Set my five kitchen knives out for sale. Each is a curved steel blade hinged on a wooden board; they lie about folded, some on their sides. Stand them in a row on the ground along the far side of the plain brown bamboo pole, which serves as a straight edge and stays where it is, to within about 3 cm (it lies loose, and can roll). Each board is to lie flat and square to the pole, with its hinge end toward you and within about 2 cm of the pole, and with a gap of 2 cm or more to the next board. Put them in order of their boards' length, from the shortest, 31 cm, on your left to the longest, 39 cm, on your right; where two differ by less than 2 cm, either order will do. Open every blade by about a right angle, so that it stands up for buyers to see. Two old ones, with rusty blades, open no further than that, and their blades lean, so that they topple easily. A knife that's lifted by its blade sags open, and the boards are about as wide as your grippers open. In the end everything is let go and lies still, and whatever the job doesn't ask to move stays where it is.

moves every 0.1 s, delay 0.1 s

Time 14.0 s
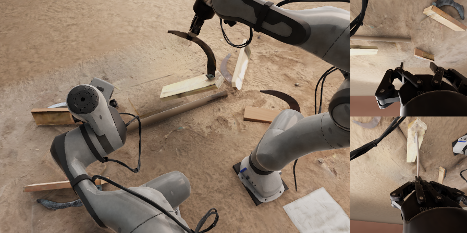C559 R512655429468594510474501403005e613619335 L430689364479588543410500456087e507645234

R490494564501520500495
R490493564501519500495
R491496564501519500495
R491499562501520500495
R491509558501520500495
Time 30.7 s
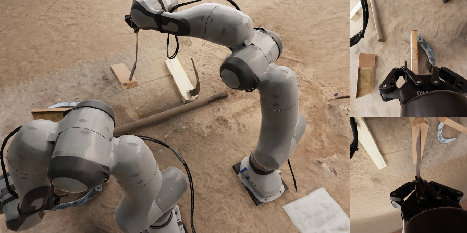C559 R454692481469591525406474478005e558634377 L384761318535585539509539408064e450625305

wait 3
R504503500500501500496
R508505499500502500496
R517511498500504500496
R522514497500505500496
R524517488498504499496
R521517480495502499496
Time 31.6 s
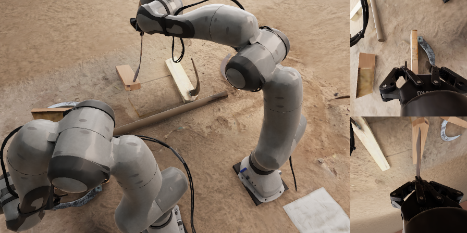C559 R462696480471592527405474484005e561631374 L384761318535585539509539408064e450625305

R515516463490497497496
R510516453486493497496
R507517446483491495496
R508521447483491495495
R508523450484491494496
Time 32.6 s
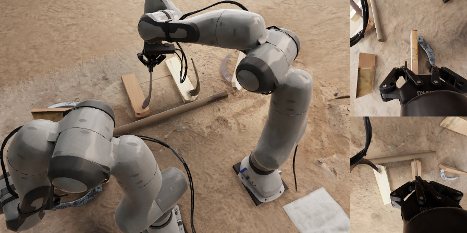C559 R471716438486597481405482475004e566627369 L384761318535585539509539408064e450625305

R503510484500498499496
R503510486
R501508491
R502506494
R501505496
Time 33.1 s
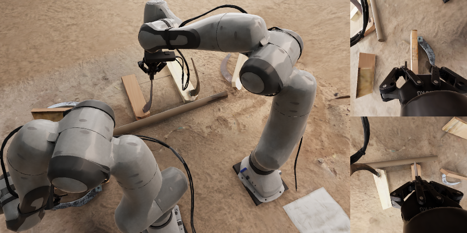C559 R472720432488597480405483473004e567625367 L384761318535585539509539408064e450625305

R501505497
R501505497
R501505497
R501505497
R501505497
R501505497
R500505497
R500505497
R500505497
R500505497
R500505497
R500505497
R501504496
R501503494500500500496
R505503484503501501496
R508503476504502502496
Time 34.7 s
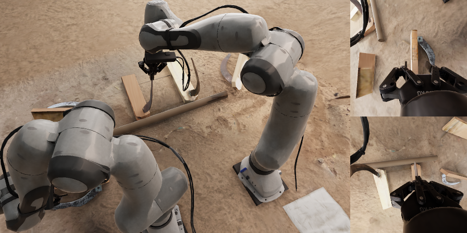C559 R473720431487597481405482473004e569624365 L384761318535585539509539408064e450625305

R512505467505503503496
R513506466505503503496
R513509465506502504496
R512510464506502503496
R512512466506502503496
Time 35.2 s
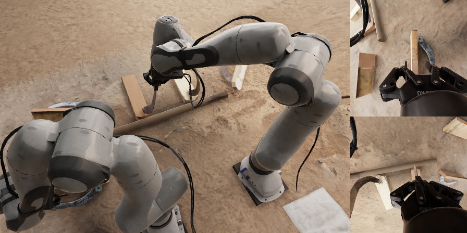C559 R478721415480598492405479476005e581618352 L384761318535585539509539408064e450625305

R511513467505502503496
R509513469505502504496
R508513470505502504496
R505510478504502503496
R504506485503501502496
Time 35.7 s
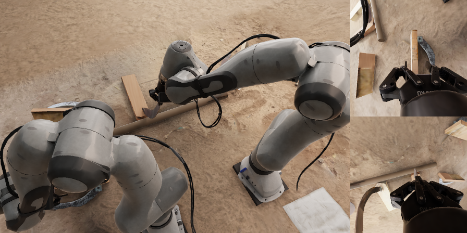C559 R483727400474597502406475478004e592617342 L384761318535585539509539408064e450625305

R501501494
R500499497
hold
hold
hold
hold
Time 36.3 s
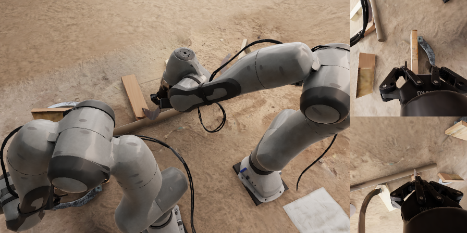C559 R484728397473596504406474478004e594617340 L384761318535585539509539408064e450625305

hold
hold
hold
R500500500500500500534 L497502501500498504500
R500500501500500500534 L494503502499496509500
R500499501500500500533 L492511506498494515500
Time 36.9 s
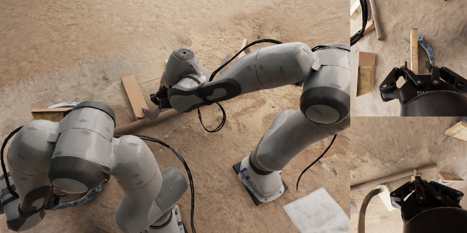C559 R484728397473596504406474478009e594617340 L382761318531587539509538408064e450624305

R502500501500500499524 L492518508498493517500
R505489500500500499515 L496527511498495512500
R507478499500500500507 L500530512499497506500
R510469499 L498522509500499502460
R511470499 L498513505500500501460
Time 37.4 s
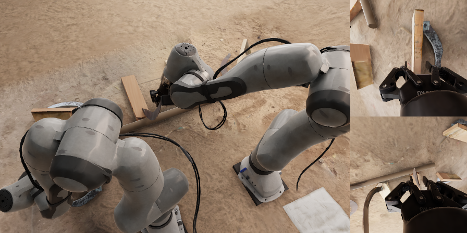C559 R485721397473596504406474478038e598617338 L380771323511592538509538408063e453623306

R508478500 L498502501500500500460
R505484500 L499500500500500500460
R502495501 L500501500500500500460
L500501500500500500468
R501502501 L500501500500500500474
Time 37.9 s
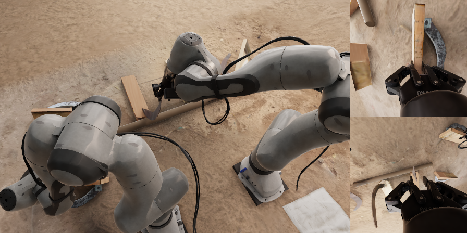C559 R488712396473596504406474478038e604617333 L380773323510592538509538408026e451625309

L500501500500500500474
L500501500500500500474
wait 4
R505498506500501498526 L500499502496500499490
R511497512500502497526 L500497503493500499490
R523493524499503495524 L500495506484500499490
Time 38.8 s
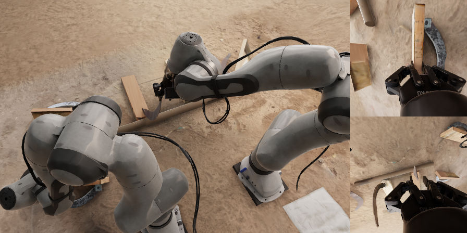C559 R490712398474597504405476479044e604617334 L380773324511593536509535407026e451625310

R532491532499504493515 L500493507479500498490
R542487542499506490507 L499494509475500498490
R546485545499506489500 L497494509476500498490
R547486548499506489500 L496496507475499498490
R547487549499506489500 L497495509475499497490
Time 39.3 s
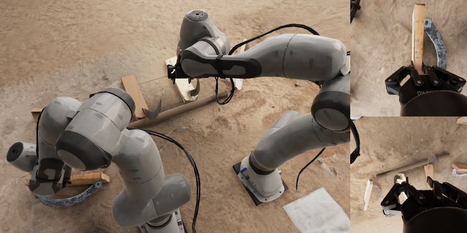C559 R509707418490599505401491489064e602617335 L380773328514599498509496400026e456627319

R546490548498506489500 L496496509474500498490
R546491547498507489500 L495496509474500498490
R547495549497507490500 L495498509474500498490
R547497548497506490500 L495498509475499498490
R546500548497506489500 L495498509477499498490
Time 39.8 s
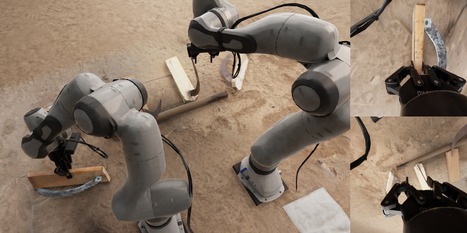C559 R535703444510599502401510502064e595617345 L380774334518587454508452413026e458639341

R545501548497506489500 L495498509478500498490
R541511544496506489500 L495497509485500499521
R540520542496506490500 L495497510491500500521
R534535537496506490500 L495496511499499500520
R532543534496507490500 L497497510501499500512
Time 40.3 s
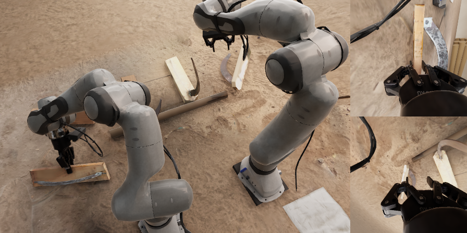C559 R558710467529595494405530513064e586620364 L379775339520570432506430429039e457655355

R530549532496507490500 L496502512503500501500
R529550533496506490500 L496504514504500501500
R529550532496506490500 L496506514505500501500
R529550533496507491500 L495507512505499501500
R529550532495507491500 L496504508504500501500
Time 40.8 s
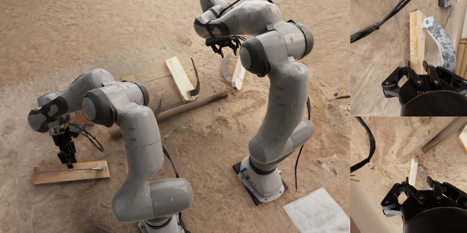C559 R575738484545588482415548521064e576634388 L378778346520575437507435425047e455656355

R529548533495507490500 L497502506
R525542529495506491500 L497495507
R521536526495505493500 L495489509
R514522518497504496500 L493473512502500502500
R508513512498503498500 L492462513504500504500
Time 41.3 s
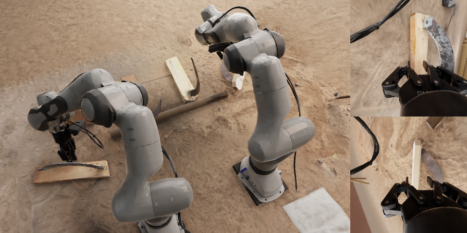C559 R589762498555578470426562525064e571659409 L377778351519577439507437422047e455654353

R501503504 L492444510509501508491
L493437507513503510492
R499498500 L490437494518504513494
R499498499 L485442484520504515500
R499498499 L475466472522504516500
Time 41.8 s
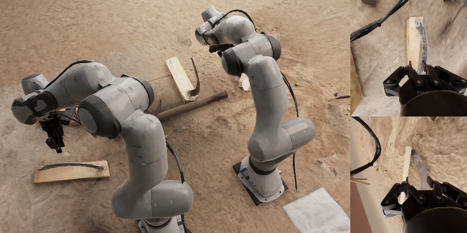C559 R591764500555577468427563526064e571665413 L371749355503591459512459410038e462634336

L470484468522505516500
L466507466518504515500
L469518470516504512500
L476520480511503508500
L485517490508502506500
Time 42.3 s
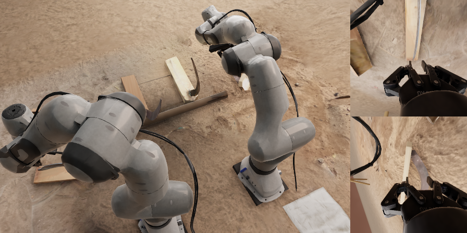C559 R591764500555577468427563526064e571665413 L355747340478597493511495401038e462621309

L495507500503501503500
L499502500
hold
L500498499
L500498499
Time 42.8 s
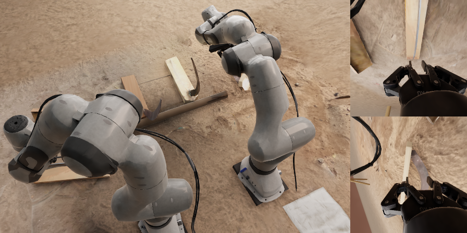C559 R591764500555577467427563526064e571665413 L353750339474596497509500400038e461622312

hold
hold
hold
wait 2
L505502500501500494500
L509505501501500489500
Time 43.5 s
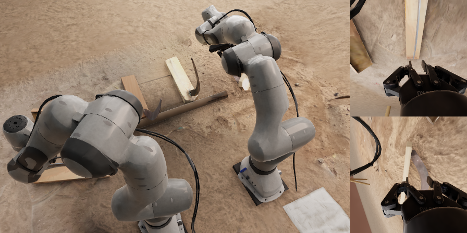C559 R591764500555577467427563526064e571665413 L353750339475597497510500400038e460623312

L511512504502500484500
L513521505502500482500
L509530504501501487500
L502531503501501494500
L500523502501500499462
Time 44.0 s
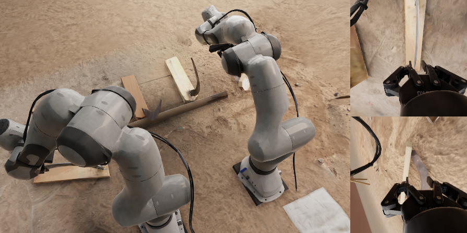C559 R591764500555577467427563526064e571665413 L359760339499600499509499400038e455627319

L499514502501500500462
L499504502501500500465
L499502501501500500475
L499501500501500500485
L499501501501500500494
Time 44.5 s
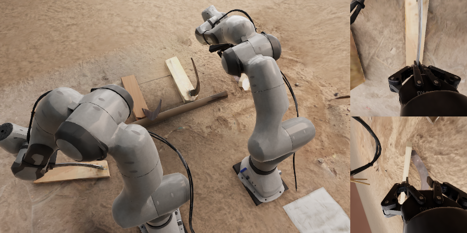C559 R591764500555577467427563526064e571665413 L359764340500600499509499400005e453629323

hold
hold
hold
hold
R509501500500503499500 L501497499500500501497
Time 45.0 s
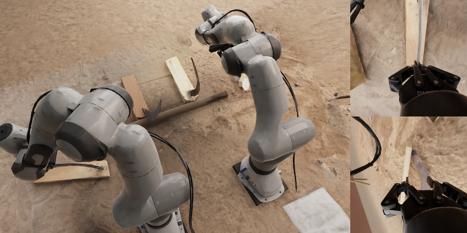C559 R591764500555577467427563526064e571665413 L359765340500600500509500400004e453629322

R518501500499506498500 L502494499499500502497
R529503500499510498500 L506484500499500506497
R532503501499512498500 L509475501499500508497
R528502501498510498500 L518464502500500511497
R522501501498508498500 L520463501499500510497
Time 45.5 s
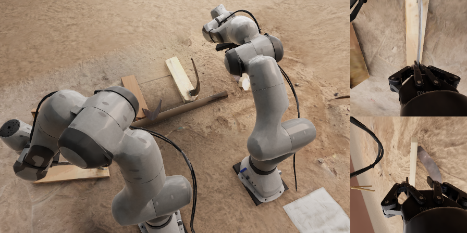C559 R603764499552575459434566535064e575669416 L361758340491600499509500400004e458625314

R509501501499504499500 L517473502500500508496
L517478499499500507496
R498499500 L515479501498500508496
L527466503498500513496
L536458501499500516496
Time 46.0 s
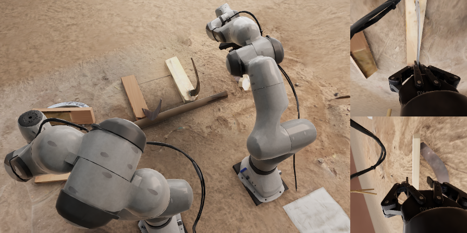C559 R607765500551574455436567538064e578673418 L370744341475597498509500400004e467619285

L542454502499499519496
L534454501499499515496
L523454502498499511496
L504446501499500507496
L494442500499500504497
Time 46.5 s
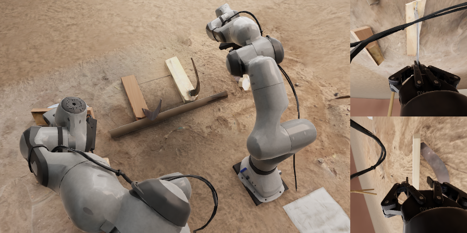C559 R607765500551574455436567538064e578673418 L386721342452588496509500400004e484623257

L480442498
L475443499
L474446502
L475447504500501500497
L485451513500504500497
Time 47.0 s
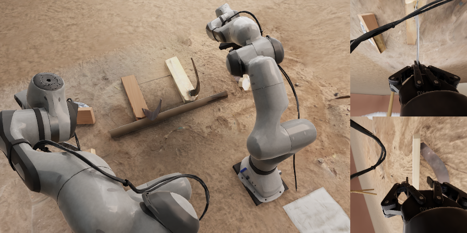C559 R607765500551574455436567538064e578673418 L376693342450586495509500400004e486625254

L495452520500506500497
L512453530500507500497
L521453535500509500497
L527455540500510500497
L526457539500510499497
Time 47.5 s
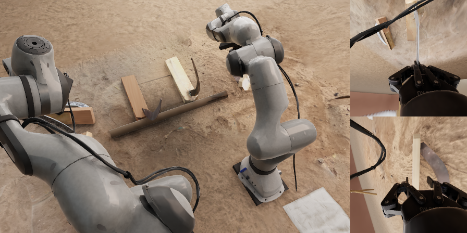C559 R607765500551574455436567538064e578673418 L379669355450586502495500400004e483623257

L526458540500510500497
L527457541500510500497
L528458541500510500497
L527460540500510500497
L528467542500511500497
